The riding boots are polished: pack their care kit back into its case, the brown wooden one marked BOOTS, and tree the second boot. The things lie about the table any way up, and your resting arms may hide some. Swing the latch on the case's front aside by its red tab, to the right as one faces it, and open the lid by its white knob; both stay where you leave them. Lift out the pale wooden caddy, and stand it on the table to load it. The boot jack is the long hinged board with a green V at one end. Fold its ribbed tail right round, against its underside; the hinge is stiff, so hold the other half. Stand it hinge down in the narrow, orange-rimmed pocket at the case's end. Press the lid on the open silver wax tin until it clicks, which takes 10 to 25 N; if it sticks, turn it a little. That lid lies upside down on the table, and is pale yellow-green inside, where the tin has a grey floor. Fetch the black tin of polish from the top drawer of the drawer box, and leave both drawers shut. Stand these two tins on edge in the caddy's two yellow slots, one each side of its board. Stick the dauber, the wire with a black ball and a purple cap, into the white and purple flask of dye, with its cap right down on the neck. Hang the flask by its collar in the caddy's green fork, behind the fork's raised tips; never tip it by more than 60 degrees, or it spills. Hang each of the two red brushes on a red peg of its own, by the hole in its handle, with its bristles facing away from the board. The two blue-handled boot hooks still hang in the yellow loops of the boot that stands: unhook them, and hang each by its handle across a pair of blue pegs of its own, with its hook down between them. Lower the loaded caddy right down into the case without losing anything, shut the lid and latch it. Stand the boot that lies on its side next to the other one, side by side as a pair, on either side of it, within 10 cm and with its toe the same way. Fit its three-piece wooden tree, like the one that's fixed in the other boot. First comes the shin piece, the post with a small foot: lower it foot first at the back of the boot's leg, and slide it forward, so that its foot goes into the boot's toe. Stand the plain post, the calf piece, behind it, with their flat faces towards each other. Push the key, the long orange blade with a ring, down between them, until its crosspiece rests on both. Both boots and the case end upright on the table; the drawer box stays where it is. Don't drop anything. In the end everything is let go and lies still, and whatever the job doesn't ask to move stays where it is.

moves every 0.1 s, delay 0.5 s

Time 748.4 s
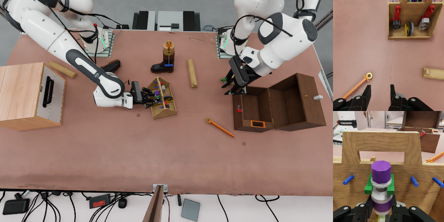C571 R488711343588542522524500403034e368602391 L571666332464593492478500598036e625564446

R498499499
R498499499
R498499500
R498499500500500500518
R498499500500500500518
R498499500500500501518
R498499501500499500512
R500498503
R500498504
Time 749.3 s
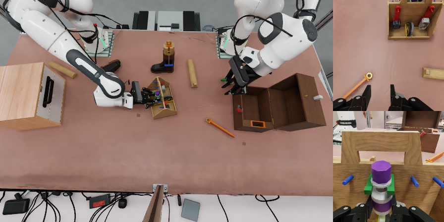C571 R488711343588542521524500403034e368603391 L571666332464593492478500598036e625564446

R500498504
R500498504
R500498504
R500498503
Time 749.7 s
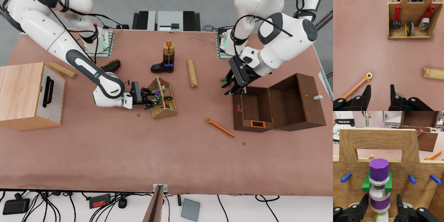C571 R487712342588543520523499403052e368603391 L571666332464593492478500598036e625564446

R499499502
R499500501
hold
R498501501
R498501501
R498501501
R498501500
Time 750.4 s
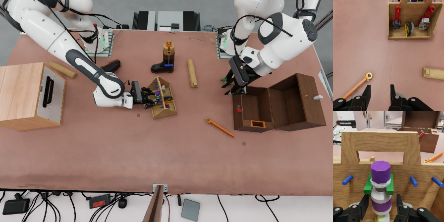C571 R488711343588542521523500403052e368603391 L571666332464593492478500598036e625564446

hold
hold
hold
hold
hold
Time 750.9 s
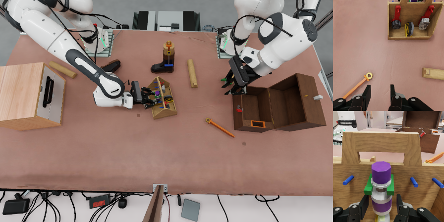C571 R488711343588542522524499403052e368602391 L571666332464593492478500598036e625564446

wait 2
R493497499 L497500503500504501500
R486493497 L493500506500508502500
R479490496 L486500512500514503500
R474487494 L480500517500519503500
R473486495 L474500521500523504500
R473486495 L470501524499525504500
R476487496 L467502525499526504540
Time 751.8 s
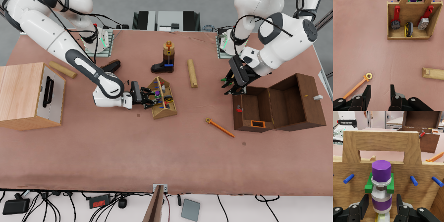C571 R487711343588542522524499403052e368602391 L571666332463593493480500598036e625564446

R478489497 L466504526500526504540
R486493498 L465505527501526504540
R493496500 L465506526501526504533
R499498501 L464508526501526504520
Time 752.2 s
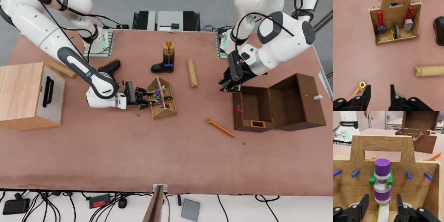C571 R479707341588542522524499403052e364599393 L565666338459591500499499600036e625564446

R502499501 L464509526501526504507
R503499500 L463510526502526503500
R503499499 L463511527502526503500
R503499499 L463512527502526503500
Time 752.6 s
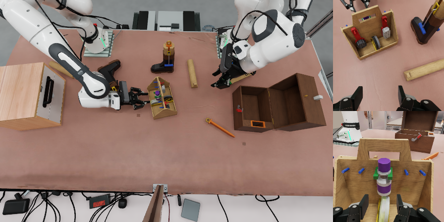C571 R473704340588542522524499403052e362596395 L556666347456589512526500597069e623564445

R503499499 L463513527503526503500
R503499499 L463515527503526502500
R503499499 L463516527503526502500
R502499499 L473513517502518501500
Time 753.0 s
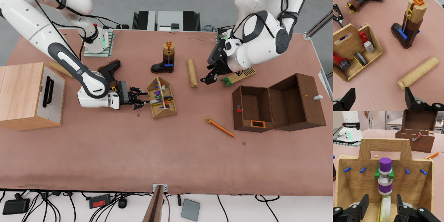C571 R472704340588542522524499403052e361595396 L545667357457587525551500586082e620564442

R502500498 L473515517503518501500
R501500498 L473515519503520501500
R501500498 L479513515502516501500
R501500498 L475516517502517500500
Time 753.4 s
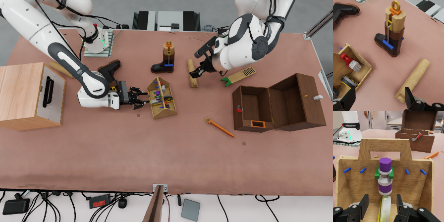C571 R472704340588542522524500403052e361595396 L535669367462584539572501569082e615566438

R501500498 L473520520503519500500
R501501498 L479517517502516499500
R501501498 L477522517502517499500
R500501498 L476526518502519499500
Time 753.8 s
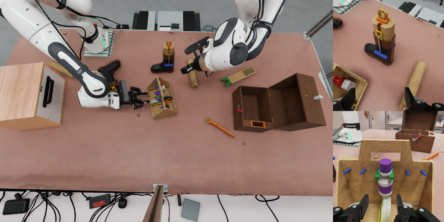C571 R473704340588542522524500403052e362595396 L528672373468582547583501555082e610568433

L481524515501517498500
L480529515501518497500
L481534515501518497500
L483535514500519496500
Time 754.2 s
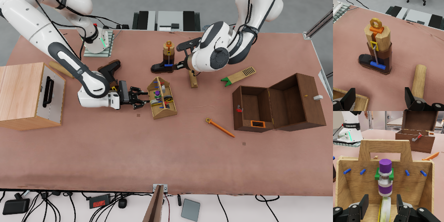C571 R473704340588542522524500403052e362595396 L519675380475579556592502538082e603571429

L487538511499516496500
L491537507498513495500
L495535503497510495500
L499530501497508495500
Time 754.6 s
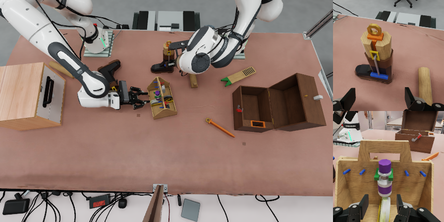C571 R473704340588542522524500403052e362595396 L511680387483576562597504523082e596575424

L500526499496507495500
L503520497496505496500
L504519496495505496500e495507495
L505518496495504496500
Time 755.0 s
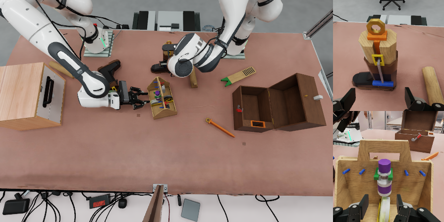C571 R473704340588542522524499403052e362595396 L504689393490574566599504510082e589581420

L504519496495503496500
L504521495495502496500
L504522494495502496500
L504521494495502496500
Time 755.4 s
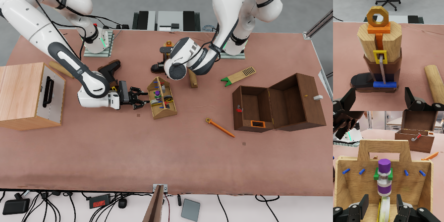C571 R473704340588542522524499403052e362595396 L502693394493573567600504506082e586584418

L505518493495502496500
L505516493495502496500
L506514492494502496500
L506513492494502496500
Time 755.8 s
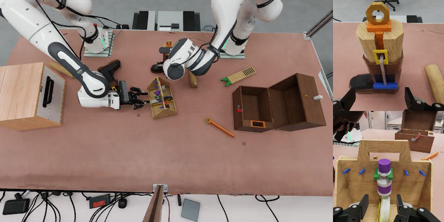C571 R473704340588542522524499403052e362595396 L502695396494573568600504505082e586585417

L506512492494502496500
L506512492494502496500
L505510494496502497500
L503507497497501497500
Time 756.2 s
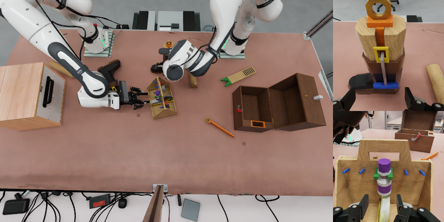C571 R473704340588542522524499403052e362595396 L501697396494573568600503505082e585586417

L501505499
hold
hold
hold
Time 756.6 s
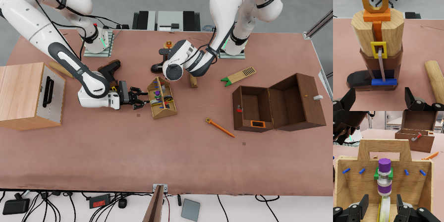C571 R473704340588542522524500403052e362595396 L502699395496575566600502503082e585586416

hold
hold
hold
hold
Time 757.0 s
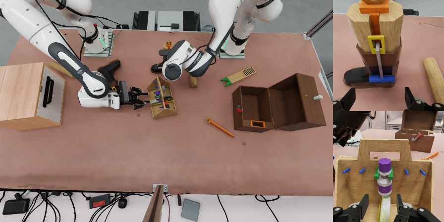C571 R473704340588542522524500403052e362595396 L503701394498576564600500502082e584587416

L501508506
L501515513
L501515513
L501517516
L502516517
L502515516
L502513516
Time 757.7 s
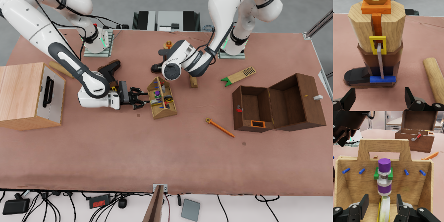C571 R473704340588542522524500403052e362595396 L502701394499577564600500502082e584587416

L501509514
L500507513
L500506512502498502500
L499506513502498502500
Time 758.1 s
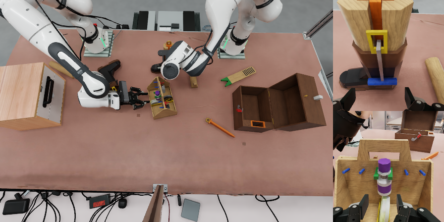C571 R473704340588542522524500403052e362595396 L502706398500577564600499501082e582588417

L499506513502498502500
L498505513502498502500
L498503511502498502500
L498501510502498503500
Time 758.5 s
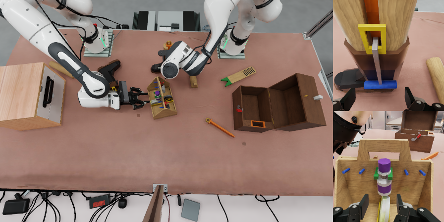C571 R473704340588542522524500403052e362595396 L503709400501578563600498501082e581588417

L498499508502498503500
L498499508502498503500
L498498508503498503500
L498498508503498503500
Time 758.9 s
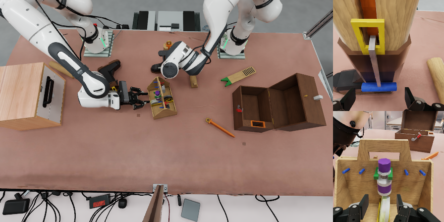C571 R473704340588542522524500403052e362595396 L503712402501578563600498501082e581588417

L498497507503498503500
L499497505502499502500
L500497502
L501496501
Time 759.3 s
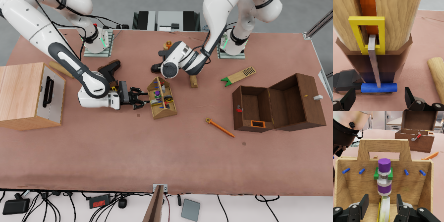C571 R473704340588542522524500403052e362595396 L503712402501578563600498501082e581588418

L501496500
L501497500
L502497500
L501498500
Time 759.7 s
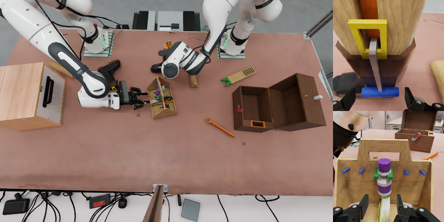C571 R473704340588542522524500403052e362595396 L502713404500577564600499502082e581588418

hold
hold
hold
L501500500500500500460
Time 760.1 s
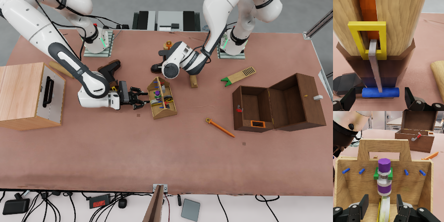C571 R473704340588542522524500403052e362595396 L502712404499576565600499503082e581588417

L501500500500500500460
L500500500500500500460
L500500500500500500460
L500500500500500500460
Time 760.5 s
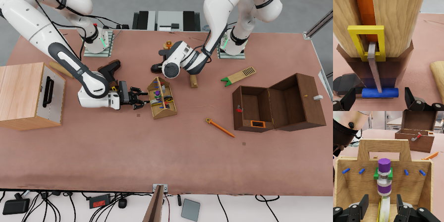C571 R473704340588542522524500403052e362595396 L502712404499576565600500503082e582588418

L500500500500500500460
L500500500500500500460
hold
hold
